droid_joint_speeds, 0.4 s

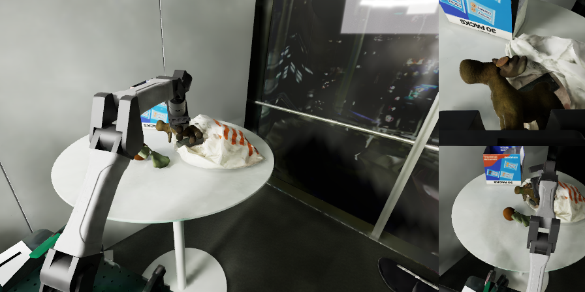R joints 8 132 135 -47 -19 -22, 569 121 119, 62 42 -66, 60 -80 6, 21. Camera -115 -342 443, 83 35 -43, 40 -91 4

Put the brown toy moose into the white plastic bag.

[-0.01, -0.02, -0.15, 0.13, -0.01, -0.01, 1.00]
